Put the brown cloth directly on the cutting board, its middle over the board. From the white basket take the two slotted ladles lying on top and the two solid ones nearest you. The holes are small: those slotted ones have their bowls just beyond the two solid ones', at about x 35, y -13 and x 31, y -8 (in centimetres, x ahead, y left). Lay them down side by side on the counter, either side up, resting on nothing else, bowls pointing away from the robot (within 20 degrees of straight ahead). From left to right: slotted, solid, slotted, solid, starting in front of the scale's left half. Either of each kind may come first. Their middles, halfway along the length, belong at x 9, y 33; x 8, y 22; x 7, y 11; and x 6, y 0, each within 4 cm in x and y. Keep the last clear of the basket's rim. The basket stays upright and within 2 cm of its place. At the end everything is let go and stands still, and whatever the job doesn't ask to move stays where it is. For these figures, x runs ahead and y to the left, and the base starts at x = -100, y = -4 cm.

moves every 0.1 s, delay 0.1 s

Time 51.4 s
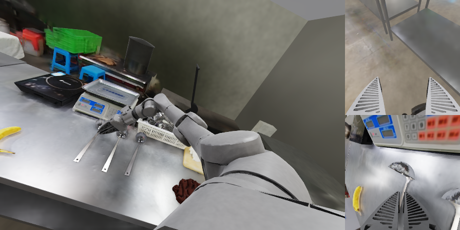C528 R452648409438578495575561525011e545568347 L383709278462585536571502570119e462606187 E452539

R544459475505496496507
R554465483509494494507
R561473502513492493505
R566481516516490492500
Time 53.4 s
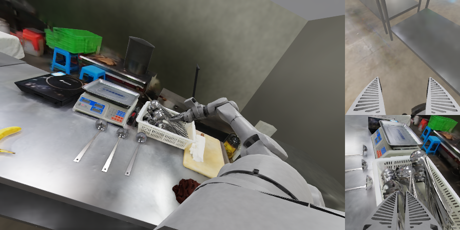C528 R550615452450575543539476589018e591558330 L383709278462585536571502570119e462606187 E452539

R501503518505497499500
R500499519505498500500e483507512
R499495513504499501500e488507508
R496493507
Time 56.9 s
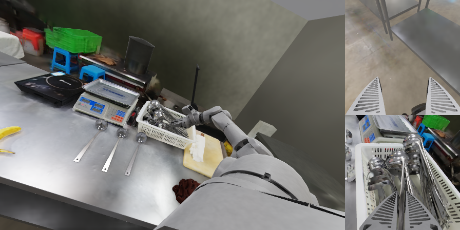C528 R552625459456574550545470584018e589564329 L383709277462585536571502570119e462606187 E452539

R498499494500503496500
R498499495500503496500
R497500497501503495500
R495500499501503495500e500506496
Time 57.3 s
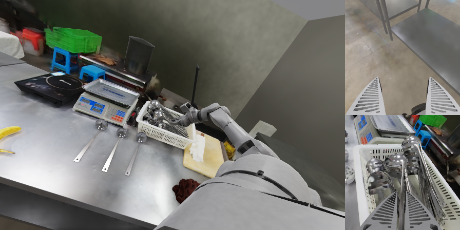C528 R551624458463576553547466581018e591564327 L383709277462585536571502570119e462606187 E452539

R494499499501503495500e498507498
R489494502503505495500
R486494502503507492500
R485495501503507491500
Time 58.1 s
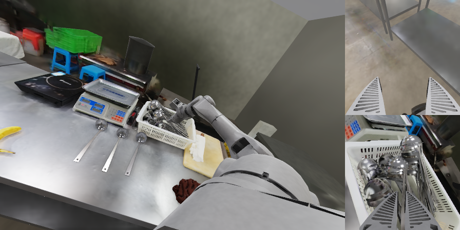C528 R545621458484578561551454572018e589565329 L383709277462585536571502570119e462606187 E452539

R498498500
R498499499
R498499499
hold
hold
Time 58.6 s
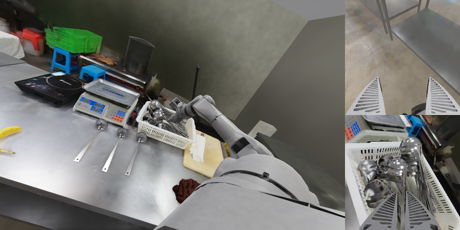C528 R544621458484577561551454572018e589565329 L383709277462585536571502570119e462606187 E452539

hold
R500502503501498501500
R501504506501496502500
R501508507500497502500
R501509508
R498506506
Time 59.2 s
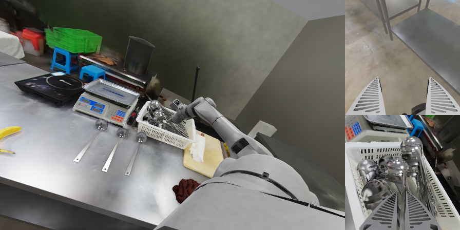C528 R545625460480577560549455574018e588565329 L383709277462585536571502570119e462606187 E452539

R497500506e493507502
R498500505e493508501
R498502504
R499503504
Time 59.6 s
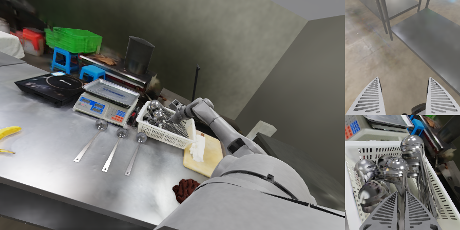C528 R543625462480577561550455574018e586567330 L383709277462585536571502570119e462606187 E452539

R499503504
R500502503
R500500503
R501500502501500499482
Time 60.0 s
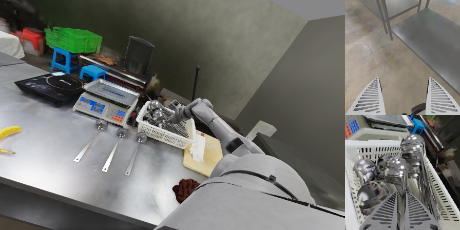C528 R543626462480577561550455574018e585567330 L383709277462585536571502570119e462606187 E452539

R501499501501500499482
R500500500500500500492
R501501500500500500492
R501501500500500500492
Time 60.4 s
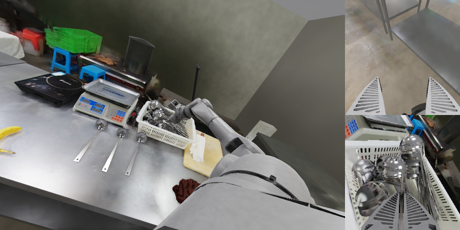C528 R543626463480577561550454574008e585567331 L383709277462585536571502570119e462606187 E452539

R497494499500501500492
R494487499500502500492
R488479499500503500492
R483474500e491498509
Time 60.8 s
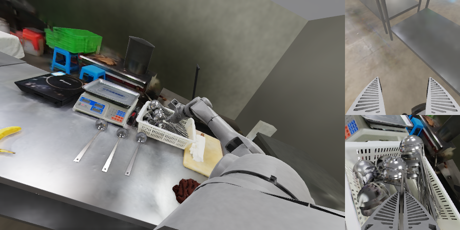C528 R542623462482577561551454573008e584567332 L383709277462585536571502570119e462606187 E452539

R480465500501502501492e490495511
R479458499501503501492
R479453498
R479449499501502500492
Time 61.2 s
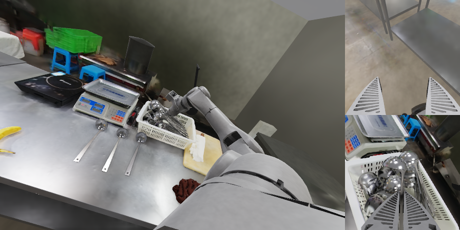C528 R534610461484577562553454571008e581563336 L383709277462585536571502570119e462606187 E452539

R487466501
R495481503
R499495501
hold
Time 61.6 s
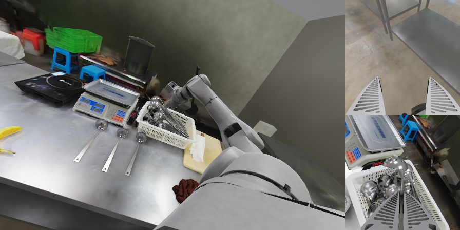C528 R531602461485577562554454570008e579560340 L383709277462585536571502570119e462606187 E452539

hold
R477497485498502502492
R454495471496503504492
R454490476496502505492
R467488487498502505492
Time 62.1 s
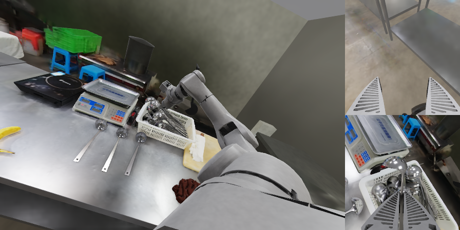C528 R518603452484580558557460572008e575559342 L383709277462585536571502570119e462606187 E452539

R472489489498503504492
R472490487497504503492
R458488483495506506492
R446484482493508510492
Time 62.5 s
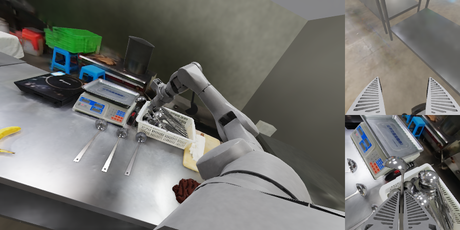C528 R506606443482584552562468572008e571553347 L383709277462585536571502570119e462606187 E452539

R435486480489510513492
R428489480487511515492e455499518
R426493481485511517492
R429500483485511517492
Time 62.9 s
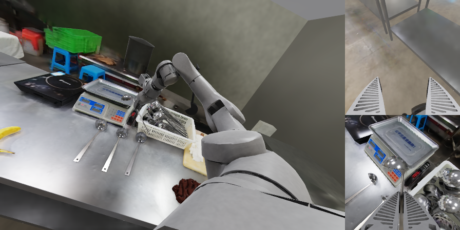C528 R482607432474589538575494566008e558551353 L383709277462585536571502570119e462606187 E452539

R434509481484511516492
R434512479483511515492
R436512479482511515492e474504502
R435512478482511515492e478504500
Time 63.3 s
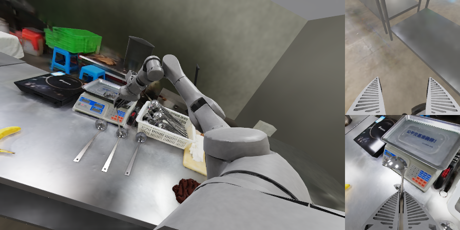C528 R456614422460589520582525552008e544555354 L383709277462585536571502570119e462606187 E452539

R436506483484512516492
R436508481483512516492
R438517477482511514492
R440521477482510513492
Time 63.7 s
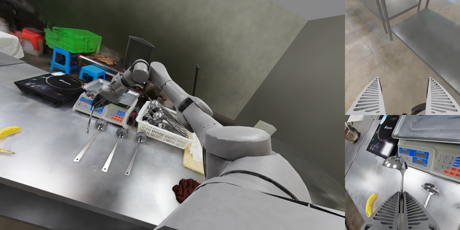C528 R431618414444583508581552529008e535559352 L383709277462585536571502570119e462606187 E452539

R450531480486508511492
R461540483489507509492e481519487
R479549489493504505492
R492552495497502501492
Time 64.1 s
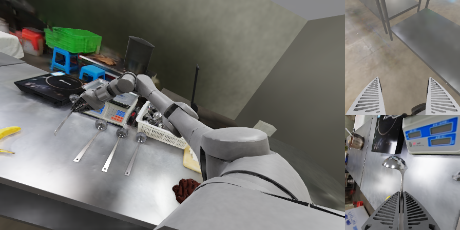C528 R415631407434575501574566513008e526565348 L383709277462585536571502570119e462606187 E452539

R498551498
R499550497
R500534497
R498516498
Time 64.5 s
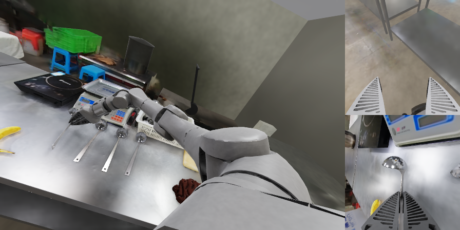C528 R415650407434576501575565511008e520568345 L383709277462585536571502570119e462606187 E452539

R497506499
R499504500
R499501500500500500514
hold
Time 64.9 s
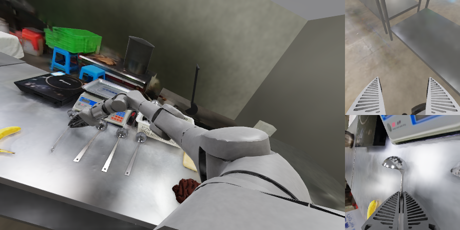C528 R414652407434575501575565511008e518568344 L383709277462585536571502570119e462606187 E452539

hold
R500500500500500500493
R500500500500500500491
R500500500500500500495
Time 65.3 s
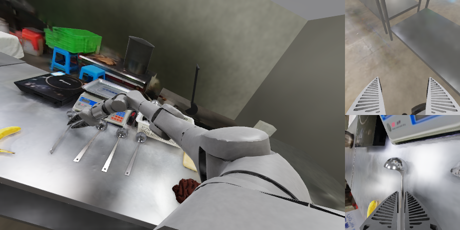C528 R414652407434575501575565511011e518568344 L383709277462585536571502570119e462606187 E452539

hold
hold
hold
R503503500
R505507500
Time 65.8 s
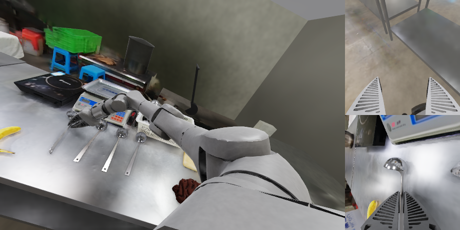C528 R414652407434575501575566511011e518568344 L383709277462585536571502570119e462606187 E452539

R508511500
R510513500
R507509499
R505505500
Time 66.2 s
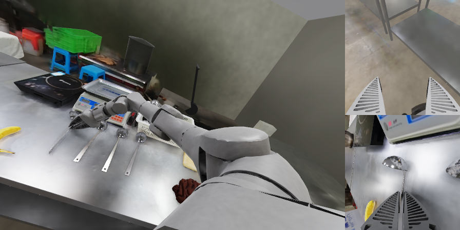C528 R416654407434575501574566511011e518569343 L383709277462585536571502570119e462606187 E452539

R503503500e497500499
R503503500
R501503497
R502503498
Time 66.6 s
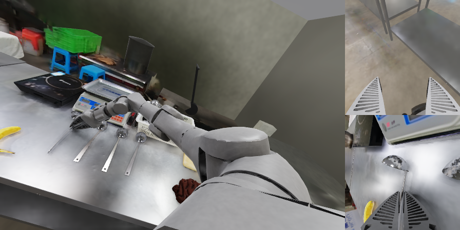C528 R417655407434575501575565511011e517569343 L383709277462585536571502570119e462606187 E452539

hold
hold
hold
R507499501
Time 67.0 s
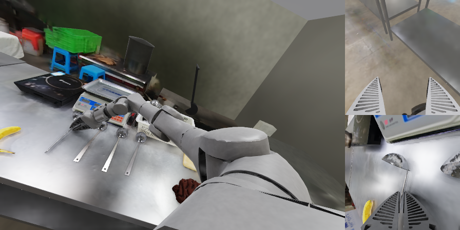C528 R417655407434575501575566511011e519570343 L383709277462585536571502570119e462606187 E452539

R514500501
R517499500
R517497500
R518495500
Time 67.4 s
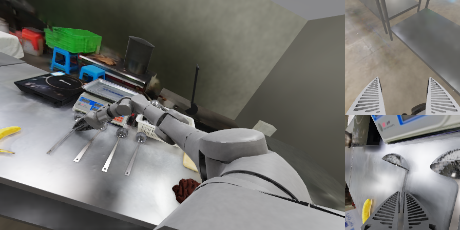C528 R422654406434575500575565511011e526572344 L383709277462585536571502570119e462606187 E452539

R520495500
R519489494500502498507
R518484488500503497507
R519481482501503496511
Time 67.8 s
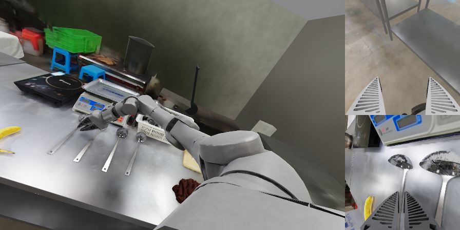C528 R428648404435576502576564510016e538574344 L383709277462585536571502570119e462606187 E452539

R521480480501504495508
R532473473501506493517
R543468466500508491514
R557477466500509490519
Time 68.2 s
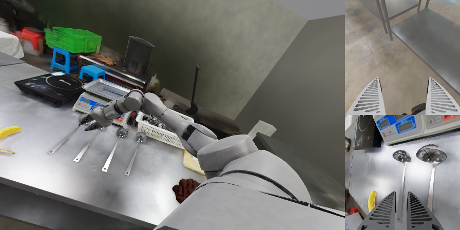C528 R439635394442581507581558503035e557573341 L383709277462585536571502570119e462606187 E452539

R564487469501509490513
R571500474501509489515
R574508476500509488509
R559512482500507490508
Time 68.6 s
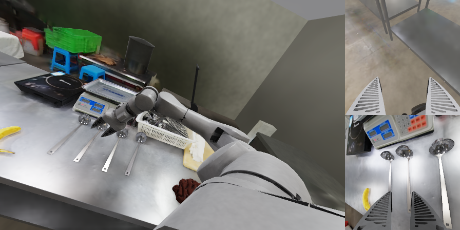C528 R463629385453587516587549493055e579562338 L383709277462585536571502570119e462606187 E452539

R545514485500504491505
R542513486499504492508e519503481
R548519479497505492506e519527472
R547522476496505493507
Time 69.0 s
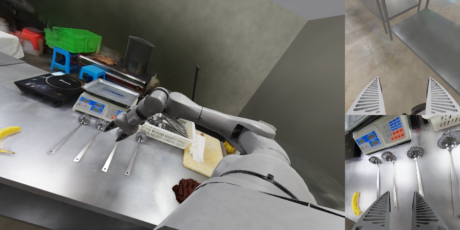C528 R479628382462590521590541488063e590552333 L383709277462585536571502570119e462606187 E452539

R541516479497505494505
R540513482498505494507
R542515481498504493505
R541516481498504493506
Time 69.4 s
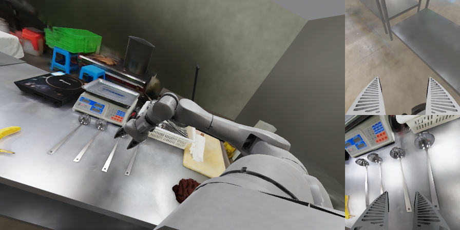C528 R492629378468592523591536482071e597551326 L383709277462585536571502570119e462606187 E452539

R539515482498504493500
R541513482498505493507
R544511482498505493506
R558513478498507491511
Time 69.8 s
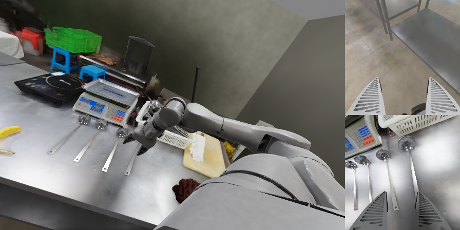C528 R505630374476594524593529476079e605543320 L383709277462585536571502570119e462606187 E452539

R570511476499509490509
R578512472498510489513
R577508475499510489509
R575505478500510489513
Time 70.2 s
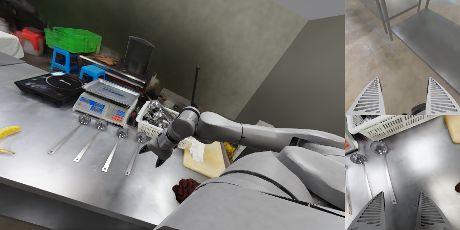C528 R532632365492596526592518465094e614532309 L383709277462585536571502570119e462606187 E452539

R574503478500510490509
R573502480500510490513
R572501481500510491510
R572501480500510490513
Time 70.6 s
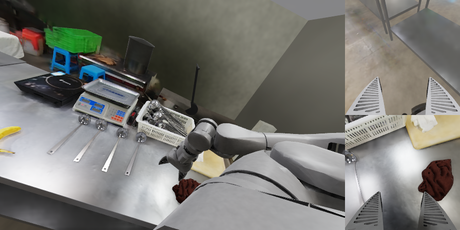C528 R559633358508596526588506453110e620521295 L383709277462585536571502570119e462606187 E452539

R572500481501510490509
R544499488501506494505
R516498496501503498500
hold
